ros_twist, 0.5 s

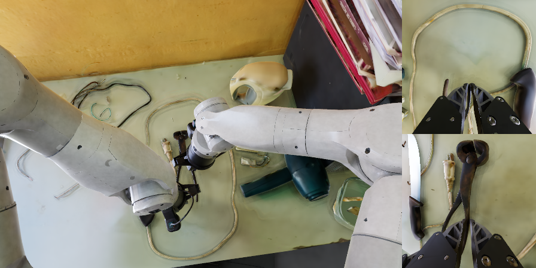R 333 23 34, -12 24 -96, 42 -87 -27, 8. L 244 51 32, 5 -14 -99, -34 93 -14, 5. Camera 112 -20 799, 40 4 -91, 9 -100 0

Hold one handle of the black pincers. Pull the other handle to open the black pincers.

right_twist: {linear: {x: -0.028, y: -0.044, z: 0.002}, angular: {x: 0.01, y: 0.00, z: -0.45}}
right_gripper: {position: 0.000}
left_twist: {linear: {x: -0.008, y: 0.002, z: 0.000}, angular: {x: 0.01, y: 0.00, z: -0.50}}
left_gripper: {position: 0.000}
